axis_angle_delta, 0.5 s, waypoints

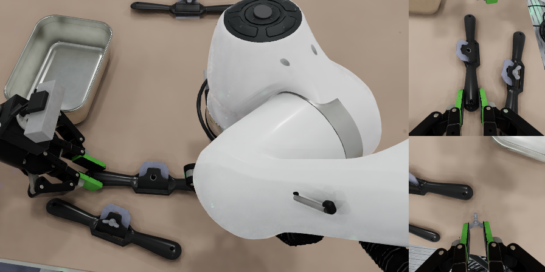R 315 -63 50, -3 3 -100, 23 -97 -4, 24. L 352 145 17, 2 -70 -71, -100 -3 0, 26. Camera -35 -59 752, 54 5 -84, 10 -99 0

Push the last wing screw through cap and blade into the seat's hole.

right position: 1.2 8.1 1.9; rotation: -0.13 0.97 -0.22 32.6; gripper: 0.8
left position: 0.0 0.0 0.0; rotation: -0.48 -0.77 -0.42 0.1; gripper: 0.8
